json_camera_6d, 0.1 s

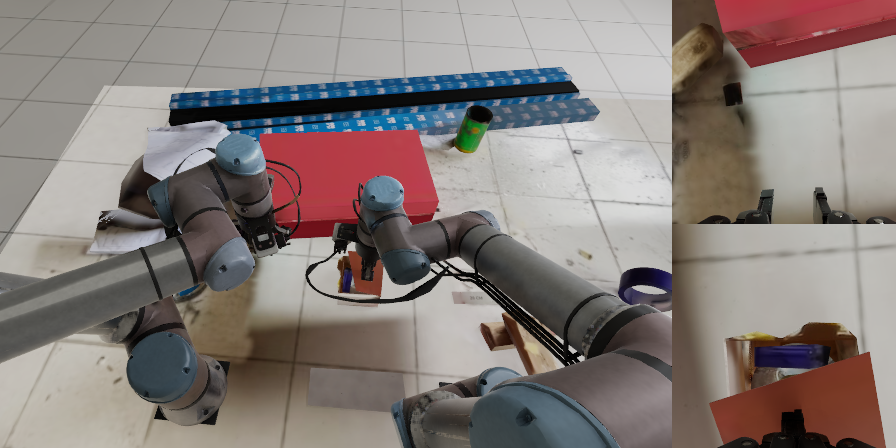R 78 118 935, -2 57 82, 16 -81 57, 1. L -166 58 868, -2 57 82, 99 14 -7, 30. Camera 939, 2 -57 -82
{"right": {"position": [0.078, 0.118, 0.935], "rotation": [-0.987, -0.145, 0.071, 0.159, -0.809, 0.566], "gripper": 0.001}, "left": {"position": [-0.166, 0.058, 0.868], "rotation": [0.158, -0.806, 0.571, 0.987, 0.143, -0.072], "gripper": 0.030}}

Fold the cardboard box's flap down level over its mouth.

{"right": {"position": [0.072, 0.127, 0.949], "rotation": [-0.987, -0.143, 0.072, 0.159, -0.808, 0.567], "gripper": 0.000}, "left": {"position": [-0.167, 0.058, 0.868], "rotation": [0.159, -0.805, 0.572, 0.987, 0.144, -0.071], "gripper": 0.030}}
